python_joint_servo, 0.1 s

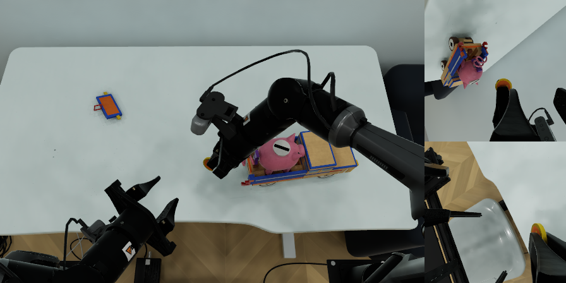R joints 36 96 -67 36 57 -41, 217 -3 254, -14 50 -86, 84 -40 -37, 4. L joints -99 65 -26 70 59 97, 147 90 283, 73 -37 -58, 65 63 42, 44. Camera -3 6 854, 40 -1 -92, 0 -100 1
right.servo_j([0.636, 1.672, -1.169, 0.630, 0.997, -0.724])
right.gripper.move(0.004)
left.servo_j([-1.727, 1.140, -0.447, 1.216, 1.026, 1.690])
left.gripper.move(0.044)

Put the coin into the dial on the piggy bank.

right.servo_j([0.592, 1.659, -1.186, 0.485, 1.035, -0.716])
right.gripper.move(0.000)
left.servo_j([-1.731, 1.132, -0.460, 1.210, 1.023, 1.699])
